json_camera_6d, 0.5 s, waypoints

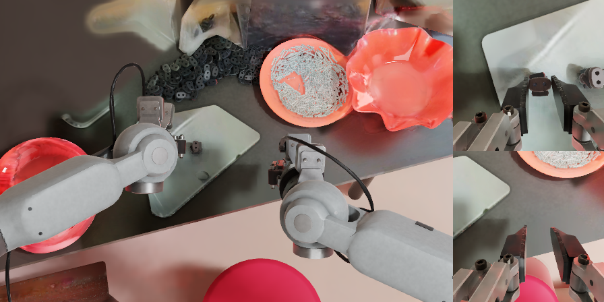R 115 21 1307, 0 -20 98, 100 -1 0, 26. L -117 -13 1401, 1 -3 100, 100 3 -1, 21. Camera 1376, 0 -31 -95
{"right": {"position": [0.115, 0.021, 1.307], "rotation": [-0.008, -0.981, -0.196, 1.000, -0.008, 0.002], "gripper": 0.026}, "left": {"position": [-0.117, -0.013, 1.401], "rotation": [0.034, -0.999, -0.032, 0.999, 0.035, -0.014], "gripper": 0.021}}

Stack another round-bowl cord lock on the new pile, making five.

{"right": {"position": [0.115, 0.021, 1.307], "rotation": [-0.007, -0.981, -0.196, 1.000, -0.007, 0.001], "gripper": 0.026}, "left": {"position": [-0.118, -0.014, 1.401], "rotation": [0.034, -0.999, -0.033, 0.999, 0.034, -0.013], "gripper": 0.034}}
